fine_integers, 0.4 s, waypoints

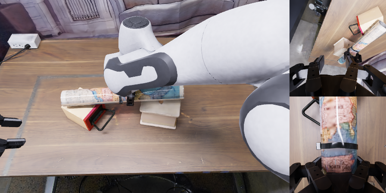R 549 50 131, 0 11 -99, 100 0 0, 56. L 300 295 353, 30 -64 -71, 91 42 0, 45. Camera 88 8 792, 57 -2 -82, -3 -100 0
54923,4976,13081,-21639,-21641,-1114,5574,30041,29542,35349,13048,20448,-5372,4506

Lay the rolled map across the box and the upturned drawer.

55076,5045,13054,-21635,-21634,-1115,2370,30062,29528,35359,13045,20446,-5374,4498
